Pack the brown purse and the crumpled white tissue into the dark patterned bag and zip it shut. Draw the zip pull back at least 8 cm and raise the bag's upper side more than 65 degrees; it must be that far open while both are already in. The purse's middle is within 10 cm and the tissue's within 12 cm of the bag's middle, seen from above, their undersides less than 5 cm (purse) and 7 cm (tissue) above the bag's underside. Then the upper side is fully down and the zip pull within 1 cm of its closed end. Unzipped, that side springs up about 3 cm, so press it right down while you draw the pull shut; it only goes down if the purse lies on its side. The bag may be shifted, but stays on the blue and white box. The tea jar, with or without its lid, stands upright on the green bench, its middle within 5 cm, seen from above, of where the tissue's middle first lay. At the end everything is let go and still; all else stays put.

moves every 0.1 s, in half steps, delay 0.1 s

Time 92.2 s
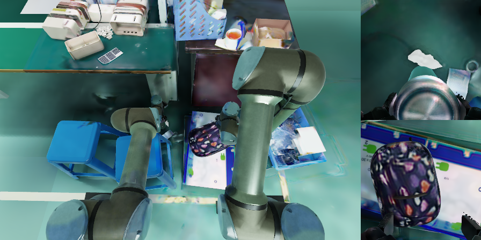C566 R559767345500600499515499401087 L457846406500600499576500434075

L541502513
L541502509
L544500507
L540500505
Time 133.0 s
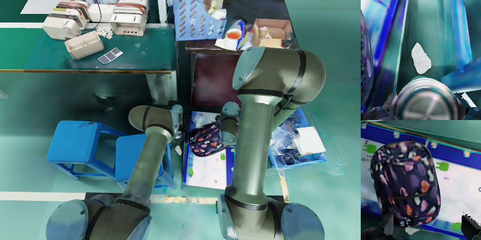C566 R559767345500600499515499401087 L493845368500597474400498492075

L498500496497500488490
L500500500497500488490
L498500498497500488490
L500500498497500488490
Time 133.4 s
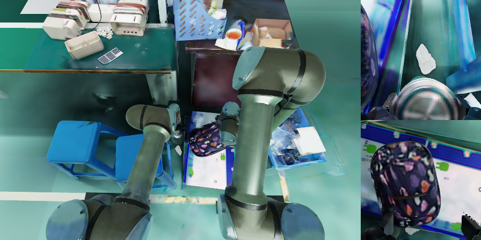C566 R559767345500600499515499401087 L492845368507596472400505492075

L501502486497500492490
L502502478494500498490
L500502474494500506490
L500498478495500510490
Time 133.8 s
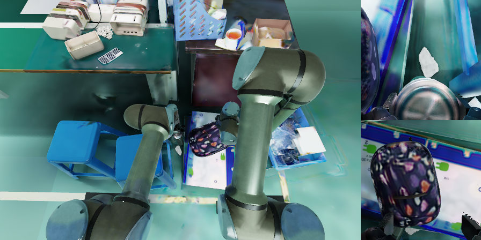C566 R559767345500600499515499401087 L492846366510595469401507491075

L499498480497502512490
L499500480497502510490
L499500480495500510490
L499500480495500510490
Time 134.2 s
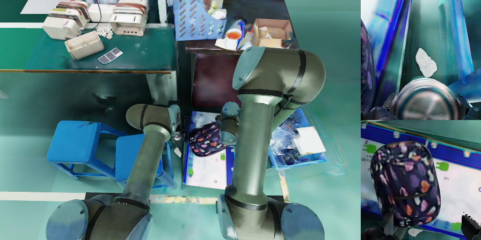C566 R559767345500600499515499401087 L492845363503595468400501492075

L499500480495500512490
L499500482495500510490
L501500488498500506490
L501500492
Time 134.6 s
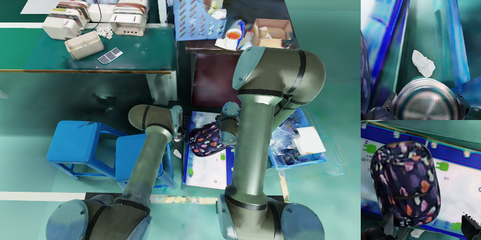C566 R559767345500600499515499401087 L492845359498594465401494491075

hold
hold
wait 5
L500500494498500502490
L501500488496500504490
